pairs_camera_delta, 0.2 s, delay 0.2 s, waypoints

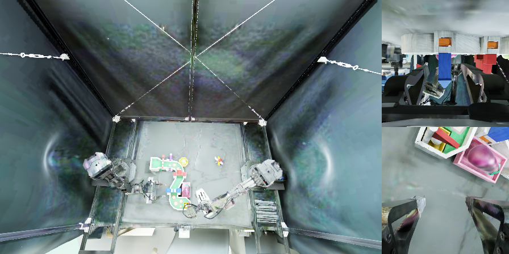R 56 448 1050, -27 25 93, -40 -91 12, 50. L -178 404 1080, 93 15 33, -2 -89 45, 55. Camera 1226, 2 -45 -90

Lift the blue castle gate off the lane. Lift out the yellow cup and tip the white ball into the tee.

R: position x=-20 y=+9 z=-25 rotation rx=+6.3 ry=-1.3 rz=-17.6 grip=-1 | L: position x=+1 y=+3 z=-5 rotation rx=+0.0 ry=+0.8 rz=+0.1 grip=-1
